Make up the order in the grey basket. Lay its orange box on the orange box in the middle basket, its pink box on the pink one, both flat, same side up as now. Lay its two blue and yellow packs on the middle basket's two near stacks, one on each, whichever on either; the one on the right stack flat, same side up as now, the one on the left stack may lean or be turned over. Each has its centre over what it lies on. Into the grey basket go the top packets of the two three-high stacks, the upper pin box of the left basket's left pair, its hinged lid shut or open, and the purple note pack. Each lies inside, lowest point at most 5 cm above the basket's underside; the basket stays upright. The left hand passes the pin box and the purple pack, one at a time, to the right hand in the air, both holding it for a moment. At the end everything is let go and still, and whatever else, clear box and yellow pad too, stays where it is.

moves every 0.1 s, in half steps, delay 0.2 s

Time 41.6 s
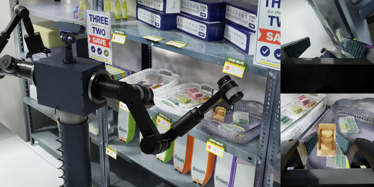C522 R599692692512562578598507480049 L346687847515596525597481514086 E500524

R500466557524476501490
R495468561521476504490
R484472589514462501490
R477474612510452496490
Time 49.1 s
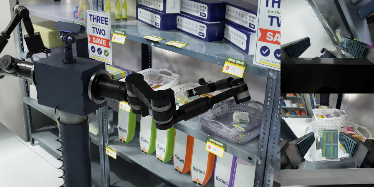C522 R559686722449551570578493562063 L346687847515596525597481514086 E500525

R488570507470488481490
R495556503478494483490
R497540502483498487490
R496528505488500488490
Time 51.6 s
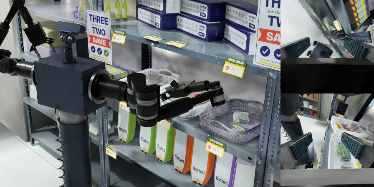C522 R526686723438539568566479572073 L364665818534592518593465504086 E500525

B500495497
B499490494
B499486492
B499482491
B499482490
B499481490
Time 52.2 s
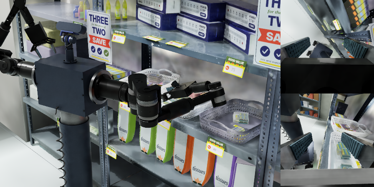C522 R528686721439539569567479572073 L366665817534592518593465503086 E500525

B499481490
B499481490
B499482489
B499482489
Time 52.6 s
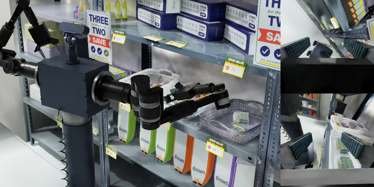C522 R532686715440539570568479570073 L373665814535592517594465501086 E500525

B499482490
B499482490
B499482490
B499482490
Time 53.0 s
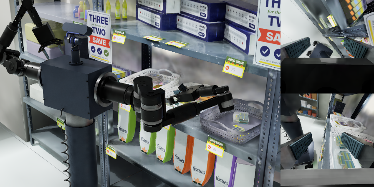C522 R536686709442539571570479569073 L379665812535592517594465499086 E500525

B499481489
B499481489
B499481489
B499481490
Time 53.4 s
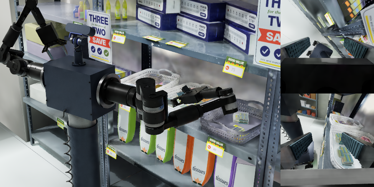C522 R540686703443539572571479567073 L385665809535592516593465497086 E500525

B499482490
B499482490
B499482490
B499482489
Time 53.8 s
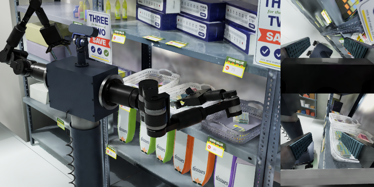C522 R544686698444539573572479566073 L391665807536592515593465496086 E500525

B499482489
B500482489
B500481490
B500481490
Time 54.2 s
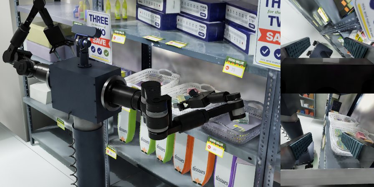C522 R547686693446539574574479564073 L397665804536592515593465494086 E500525

B499481490
B499482490
B499482489
B499482490
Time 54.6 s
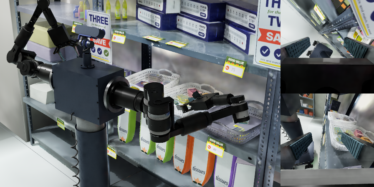C522 R551686686447539576575479563073 L403665801536592514593465492086 E500525

B499482490
B499482489
B499482489
B499482490
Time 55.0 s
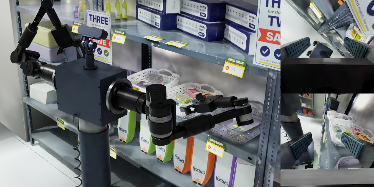C522 R554686681449539577576479561073 L408665799537592513593465490086 E500525

B499481490
B499481490
B499481490
B499482489
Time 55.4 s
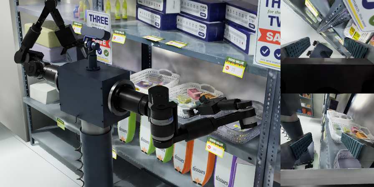C522 R558686674451539578577479560073 L415665795537592512593465488086 E500525

B499482489
B499482490
B499482490
B499482490
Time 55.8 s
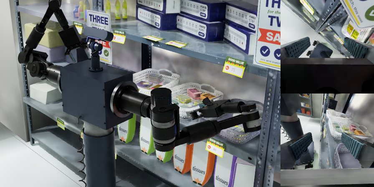C522 R561686668452539579579479558073 L420665792537592512592465486086 E500525

B499482490
B499482489
B499482489
B499482489
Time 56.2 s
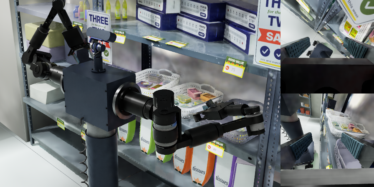C522 R565686662454539580580479557073 L426665789537592511592465484086 E500525

B499481490
B498481490
B498481490
B498482490
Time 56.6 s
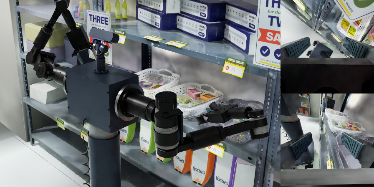C522 R568686656455539581581479555073 L432665786538592510592465482086 E500525

B498482489
B498482489
B498482490
B497482490
